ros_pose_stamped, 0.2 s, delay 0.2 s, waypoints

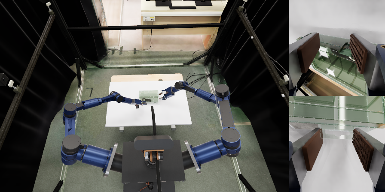R 600 -140 33, 15 54 -83, 99 -1 17, 39. L 506 27 66, 23 -58 -78, 21 81 -55, 40. Camera -144 39 1370, 49 -1 -87, -3 -100 0
right_pose: {position: {x: 0.6005, y: -0.1402, z: 0.0334}, orientation: {x: -0.662, y: -0.689, z: -0.259, w: 0.140}}
right_gripper: {position: 0.0393}
left_pose: {position: {x: 0.5062, y: 0.0266, z: 0.0661}, orientation: {x: 0.063, y: 0.941, z: -0.301, w: 0.143}}
left_gripper: {position: 0.0403}

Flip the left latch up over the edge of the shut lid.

right_pose: {position: {x: 0.5971, y: -0.1372, z: 0.0333}, orientation: {x: -0.660, y: -0.691, z: -0.260, w: 0.138}}
right_gripper: {position: 0.0000}
left_pose: {position: {x: 0.5044, y: 0.0610, z: 0.1027}, orientation: {x: 0.059, y: 0.942, z: -0.296, w: 0.147}}
left_gripper: {position: 0.0397}
